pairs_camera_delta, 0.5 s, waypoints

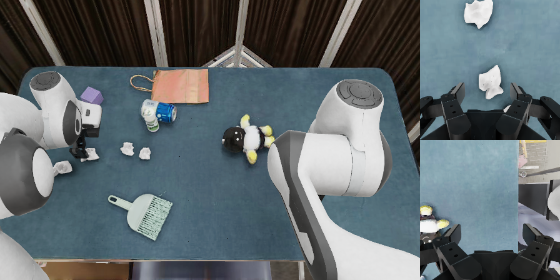R 224 92 829, -1 50 87, -5 86 -50, 85. L -389 15 1124, -1 47 88, 1 88 -47, 66. Camera 1079, 1 -46 -89

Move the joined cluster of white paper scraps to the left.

L: position x=-4 y=+23 z=+44 rotation rx=+0.0 ry=-0.1 rz=-0.1 grip=+1
